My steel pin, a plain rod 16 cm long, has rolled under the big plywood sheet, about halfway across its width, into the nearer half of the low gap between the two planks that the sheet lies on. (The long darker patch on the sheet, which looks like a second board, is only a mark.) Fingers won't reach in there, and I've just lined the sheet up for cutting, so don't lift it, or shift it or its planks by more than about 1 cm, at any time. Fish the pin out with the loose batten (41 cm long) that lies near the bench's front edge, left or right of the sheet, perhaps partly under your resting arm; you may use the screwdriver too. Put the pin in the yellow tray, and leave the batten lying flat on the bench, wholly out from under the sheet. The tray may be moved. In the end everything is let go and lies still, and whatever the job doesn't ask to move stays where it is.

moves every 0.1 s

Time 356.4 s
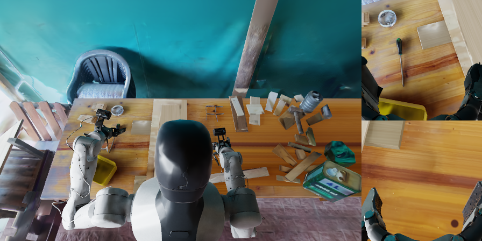C556 R561791406489563577599500514121e580779285 L413748406520557580597502474120e390757293

R509499500498496498467
R517498500496491495466
R534494501495486491478
R542493501493482489495
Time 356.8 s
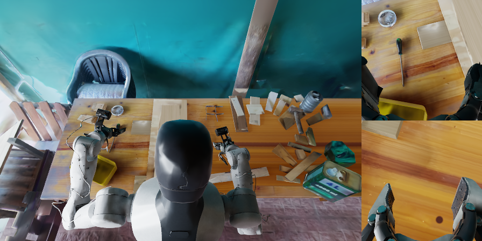C556 R568791405481569570595494531088e589776289 L413748406520557580597502474120e390757293

R550492503492481487500
R550491503492480487500e558465522
R551490503492480487500e560456520
R552492502491480487500
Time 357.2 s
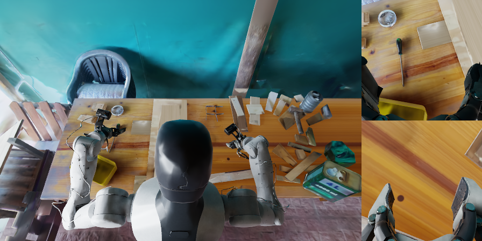C556 R586788405474581553578485560088e610763298 L413748406520557580597502474120e390757293

R549494500491480487500
R547494498492481487500e538450516
R543497494492480488500e534449511
R543500489491480487500
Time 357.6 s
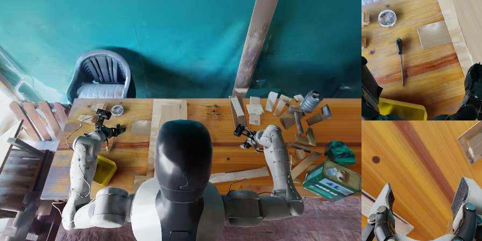C556 R604787403476590535552482583088e623744304 L413748406520557580597502474120e390757293

R541503483491480487500
R539506477493483486500e532403494
R536507476494489489500e522417494
R532505479494493494500e513437495
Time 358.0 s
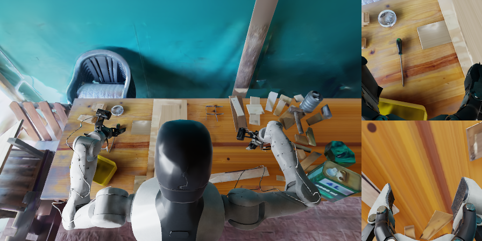C556 R609788401481595526533481593088e631724306 L413748406520557580597502474120e390757293

R540513463495493490500e510448481
R529514469495493493500e507457487
R532506471493494497500e501439499
R518503482495494501500e499445507
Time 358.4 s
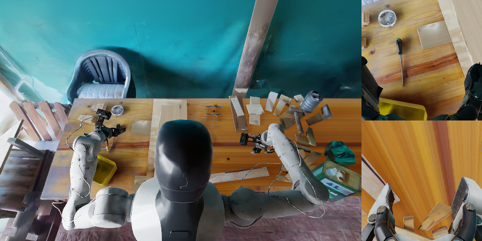C556 R615791395486597521526483595088e632715304 L413748406520557580597502474120e390757293

R530508467492487496500e496433506
R543516446490482491500e495429500
R559521425488478486500e496434486
R548525421486474491500e494432492
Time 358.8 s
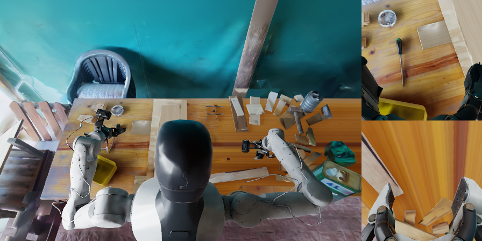C556 R619796388491598519518483597088e633712301 L413748406520557580597502474120e390757293

R546527413482467489500e488414507
R554534413480467485500e487411520
R553538419480466483500e486411534
R546538431481467483500e485414547
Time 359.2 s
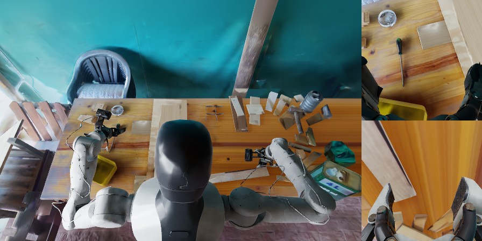C556 R624804377490598516515485598088e634712294 L413748406520557580597502474120e390757293

R536539444482468484500e484419559
R526533454484470486500e484424563
R518528463485474489500e484429564
R511523471487479492500e484433562
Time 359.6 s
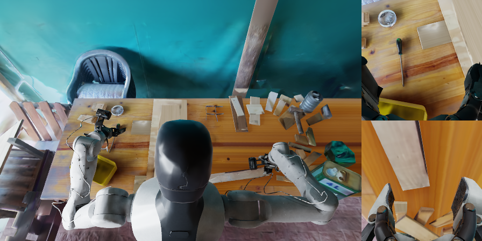C556 R632808369497600509501491600088e633706295 L413748406520557580597502474120e390757293

R504519480490483494500e484439560
R497516487492485496500e484450557
R488516493493487498500e487467549
R486514495494491500500e491486533
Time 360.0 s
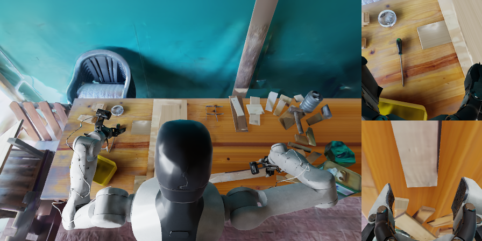C556 R633811366501600503489497599088e630693306 L413748406520557580597502474120e390757293

R494508494496496500500
R500502498
hold
hold
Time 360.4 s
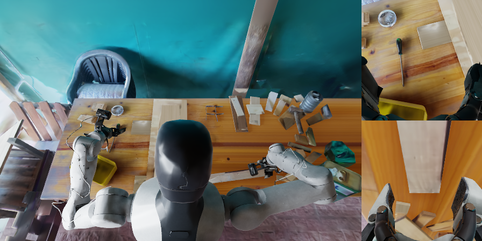C556 R632813365501600501487499599088e629693309 L413748406520557580597502474120e390757293

hold
R502504500500500500487
R503508500500500500487
R502511500500500500492e497500512
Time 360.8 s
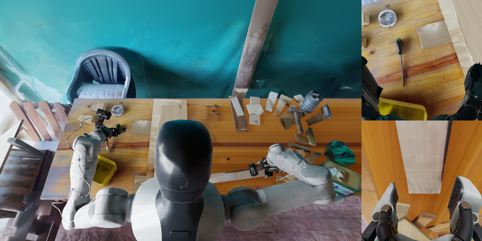C556 R633814365501600501487499599076e629694310 L413748406520557580597502474120e390757293

R501511500e495498515
R503510498
R502509499
R501505500500500500465
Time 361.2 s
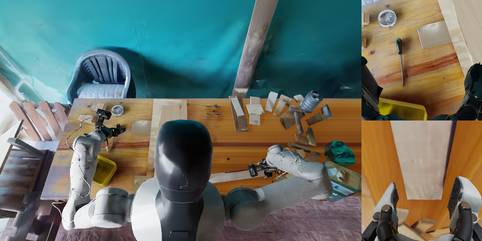C556 R634818365501600501486500599070e628694314 L413748406520557580597502474120e390757293

R500503500500500501465e498499505
R500501500500500501477e498498504
R500501499500500500486
R500501498500500500486
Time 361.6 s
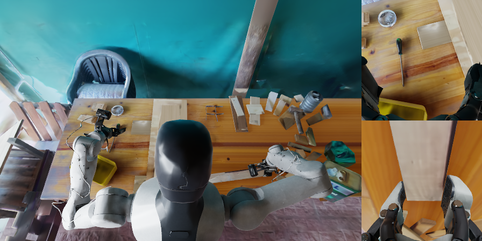C556 R634818365501600501486499599055e628694314 L413748406520557580597502474120e390757293

R500501498500500500486
R499494501499501500490
R498487502499503499490
R492485511501508498490
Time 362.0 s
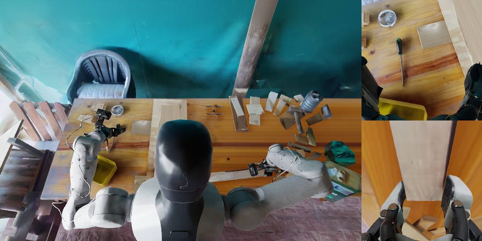C556 R634816365502600499491501600055e627692315 L413748406520557580597502474120e390757293

R487487516502511497490
R476494519501507498490e491492519
R469501519e487493528
R468505516499500500490
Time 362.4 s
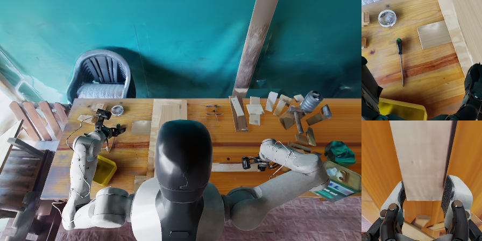C556 R625814372505600500500500600055e625690321 L413748406520557580597502474120e390757293

R469506515500501500490
R476504513
R482503509
R491501504
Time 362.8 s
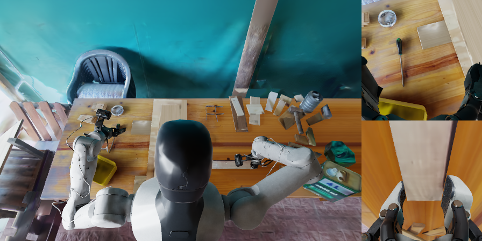C556 R616815376505600500501500600055e622691327 L413748406520557580597502474120e390757293

R496500502
R498500501
R498500501
R499499501
R499499501
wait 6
R489500501
R479501502
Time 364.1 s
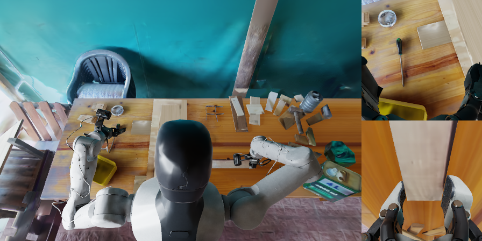C556 R613815377505600501501499600055e621691328 L413748406520557580597502474120e390756292

R468501501 Le490490495
R465502499 Le487487494
R463502499 L499502499
R464502499
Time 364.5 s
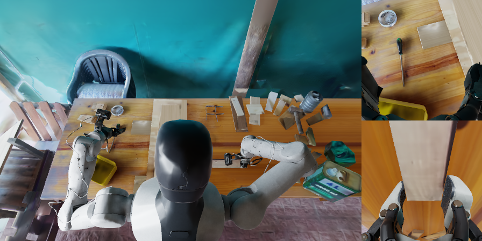C556 R601815378505600501502499600055e617690332 L413748406520557580597502475120e387754291

R463502499
R463502499 Le489488495
R463502499 Le488486494
R463502499
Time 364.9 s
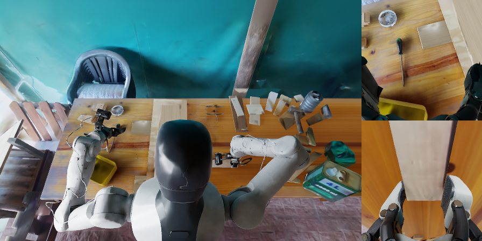C556 R585815378505600501502499600055e611690340 L413748406520557580597502474120e385751290

R463503499e488506515 L505509496495499500460
R464503498e488507514 L509517491491498501460
R463503498 L516527485485497502460
R462502499 L520536480480495503464e477467512
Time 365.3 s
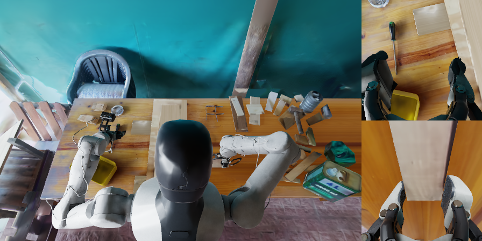C556 R571816379505600501502499600055e605691346 L418757402516571569598498479071e383749293

R463502499 L523541478477495504476e475461519
R463502499 L521545475476496505489
R463502499 L522545476476495504500
R463502500 L522544477476494504500e499483537
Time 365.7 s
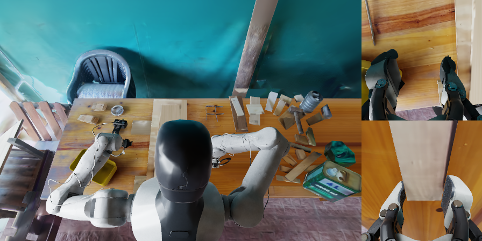C556 R558816378505600501501499600055e598693351 L426773392508589545599498486054e379741302

R464502500 L524544478476494503500e496470541
R464502500 L517544477476494505500
R464502501 L512539480479494505500
R464502501 L511535483482495504500
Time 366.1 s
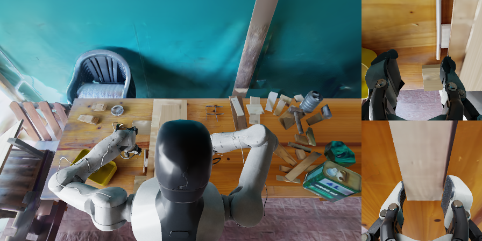C556 R542816378505600501501499600055e588695357 L438792382503599510600498494054e380731320

R474502500 L505524488487496503500
R483502500 L501516493492496502500e504491514
R493501501 L497507497497496502500
R497501500 L495504500
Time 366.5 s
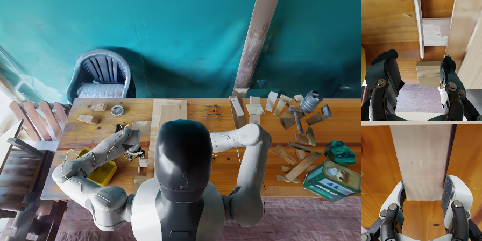C556 R535816378505600501501499600055e583696359 L440797379500600500600500497054e382729326

L494502500
L495502500
L494502500
L494502500
L495502499
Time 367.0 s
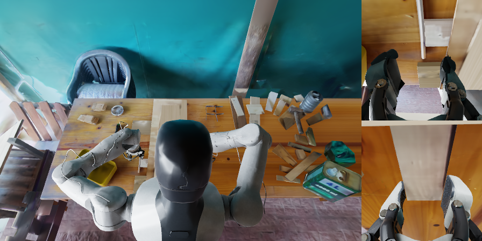C556 R535817378505600501501499600055e583696359 L439797379500600500600500498054e382728326

L497501499
hold
hold
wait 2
R510500500
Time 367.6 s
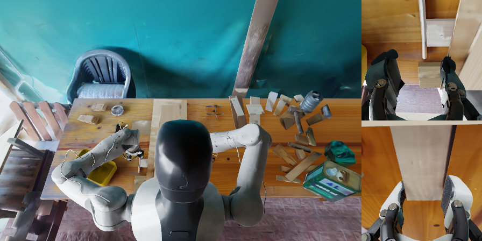C556 R536817378505600501501499600055e584696358 L439798379500600500600500499054e382728326

R520499500
R536499499
R546498499 Le498488504
R552498498 Le498485505
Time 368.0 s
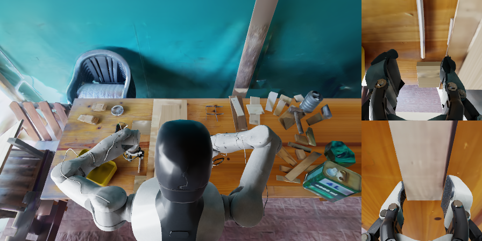C556 R550817378505600501500499600055e593694354 L439798379500600500600500499054e382726326

R551498498 L498499502
R551498498
R551497499
R551497499 L502504502500500499484e500488506
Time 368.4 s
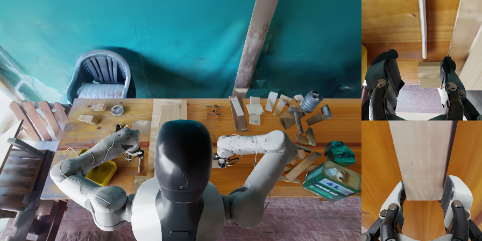C556 R568816378505600500500500600055e604692347 L438798379500600500600500499054e381725327

R551498499e531501472 L501508504500499499484e501488508
R551498499e530503471 L497513508500498501489
R551498499 L499516509500497501500
R551498500 L502518507500497500500
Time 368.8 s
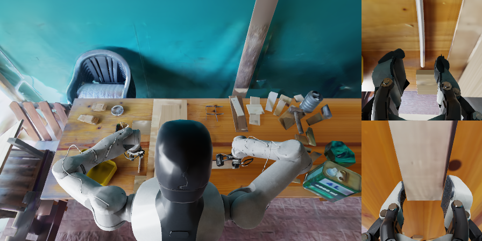C556 R591816377505600500500500600055e616693335 L439803382500600501600500501038e383724329

R552498500 L501518505499497500500
R552498500 L500516502
R551497500 L500513502e503498505
R543498500 L500513500e502497504
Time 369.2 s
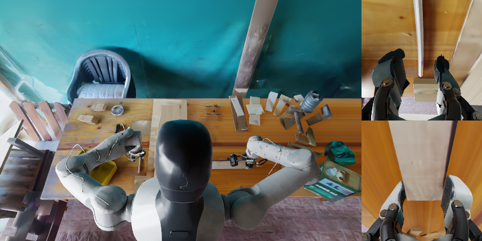C556 R612816377505600500500500600055e623694326 L440809383501600500600499503038e384726331

R535499500 L498512501
R521502500500502501490 L499511500
R512505501500502502490 L500509499
R504505500500500502521 L500505499
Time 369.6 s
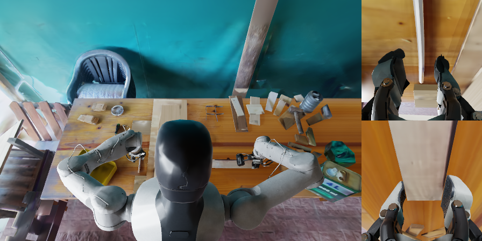C556 R619817377503600500502499600057e624695324 L440812384500600500600500503038e385727331

R501502498500500500521 L499502500
R499500499500500500516e498497503 L499502500
Re498497503
hold
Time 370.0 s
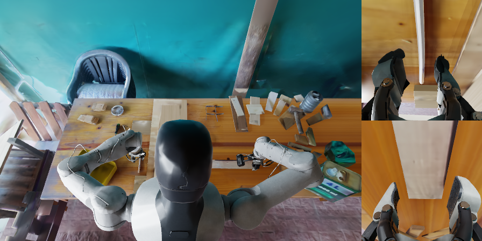C556 R619817377503600500501500600074e624695324 L439813383500600500600500503038e385727331

hold
hold
hold
hold
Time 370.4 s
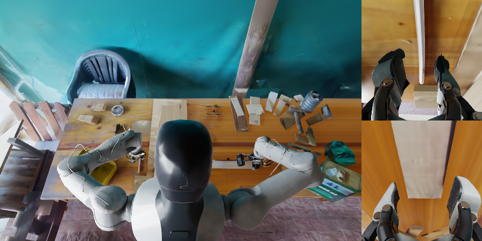C556 R620817377503600501502499600074e624695324 L439813383500600500600500503038e385727331

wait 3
R500495500 L500503500500500500491
R500490500 L500507500500500500491
R500484501 L501510499500500500494
R500480500e498484496 L501511499
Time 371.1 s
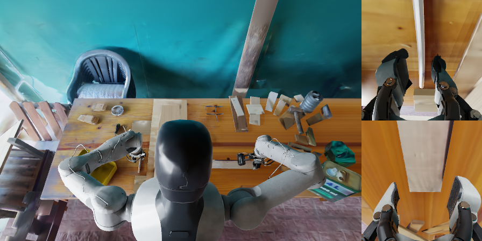C556 R619812377503600500501500600074e624692322 L440815384500600501600500503030e386728331

R499474499e496478493 L500510499
R499469498 L500509499
R495468493 L500505498499500500479
R492469490 L500502498499500500479
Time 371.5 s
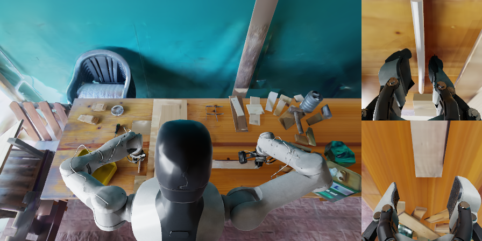C556 R618801374503600500502500600074e624684317 L440818384500600500600500503016e386729332

R491473489e490471490 L500501499500500500478
R492475490e486468495 L500501499500500500489
R496480490 L500489499500500500491
R496484492 L500478499500500500491
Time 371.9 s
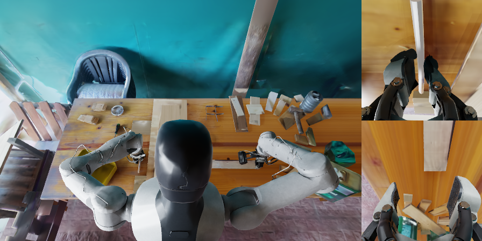C556 R615792370503600500502500600074e620674314 L440816383500600499600500503009e386728331

R496489495 L499459502501500500491
R498492497e488484503 L498446502
R499496498e487486508 L482446501502493500491
R502499498 L466454498501487500491
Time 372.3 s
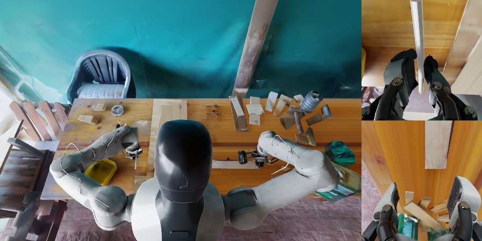C556 R614789369503600501501499600074e617669314 L435797382500600499600500509009e381719328

R500502497 L450470494501482500491
R500501499 L444481492501479500491
Re492493508 L439488489500478501491e480480459
Re490492509 L439489489500478501491
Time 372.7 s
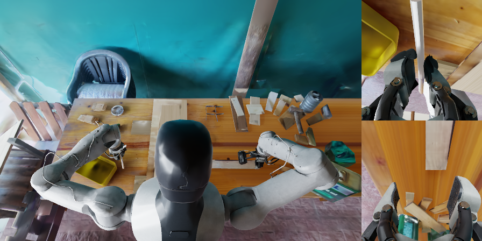C556 R614789369503600501501499600074e615668315 L413790378501600499593500537009e373712313

R502501498 L438493489501478501491
L437497489501478501491
L438504488500480501491
Re491494507 L438509489500482500491
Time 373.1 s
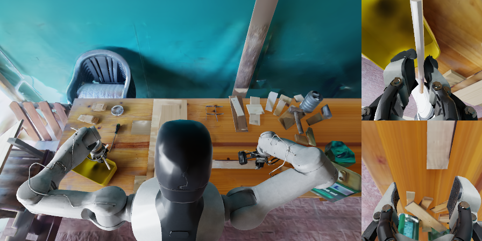C556 R614789369503600501502499600074e614667316 L389790374501600500579499562009e369707301

Re490493508 L443511489500484500491
L447512489500484501491
L463510491499489501491
L475506493499493501491
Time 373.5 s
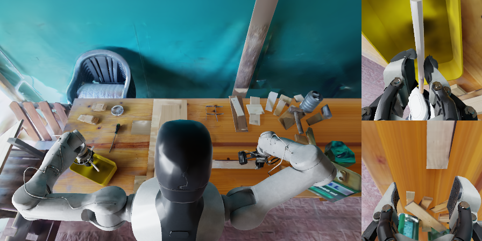C556 R614789369503600500501500600074e612666317 L372794370500600500566500575009e369705296

L489502497500497500491
Re495497505 L494501498
Re495497504
hold
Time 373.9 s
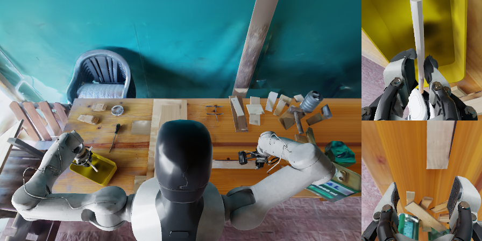C556 R614789369503600500501500600074e611665318 L370794370500600500565500576009e368705296

hold
hold
L499511499
L500522500
L501534498
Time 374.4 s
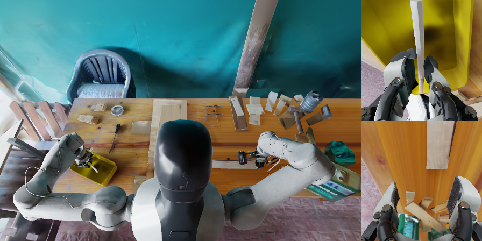C556 R614789369503600501501499600074e611665318 L369800370500600501565499576009e369706297

L501539499
L501534497
L501526498
L501520499
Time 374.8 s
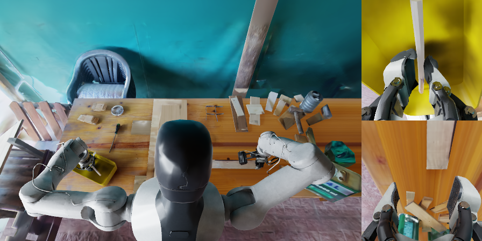C556 R614789369503600500501499600074e611665318 L369812370500600501565499576009e369710301

L501517499
L501509499
L501503500
hold
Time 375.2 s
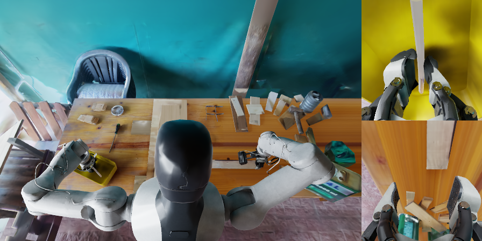C556 R614789369503600500501499600074e611665318 L369815369500600500565500576009e369711302

hold
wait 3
L501500500500500500520
L500500500500500500520
L500500500500500500516
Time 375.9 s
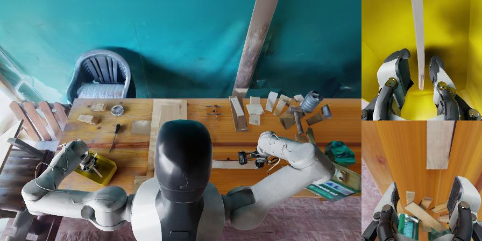C556 R614789369503600500501499600074e611665318 L370815369500600500565500576026e369711302

hold
hold
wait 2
L500491500
L501481500
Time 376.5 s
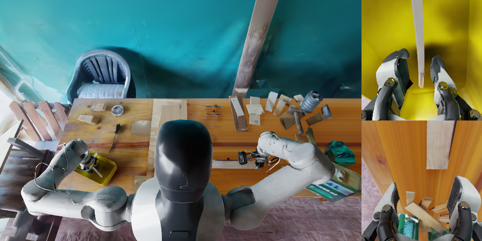C556 R614789369503600500501499600074e611665318 L370813369500600500565500576028e369710301

L500466501
L500457501
L504451497501500500540
L509450491501500500540
